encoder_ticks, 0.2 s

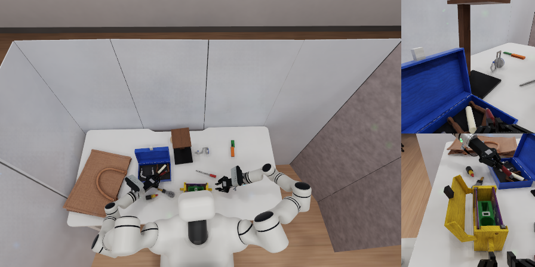R joints 34 78 31 64 -40 48 -109, 284 -118 83, 2 72 -70, 100 -2 0, 22. L joints 2 -102 -75 -54 47 -46 122, 358 213 57, 68 -58 -45, -65 -76 0, 9. Camera -106 12 1395, 49 -3 -87, -3 -100 2
2434,2934,2397,2771,1598,2594,812,22,2072,883,1199,1435,2581,1527,3432,9

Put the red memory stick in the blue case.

2434,2934,2397,2771,1598,2594,812,22,2063,869,1189,1464,2574,1515,3451,0
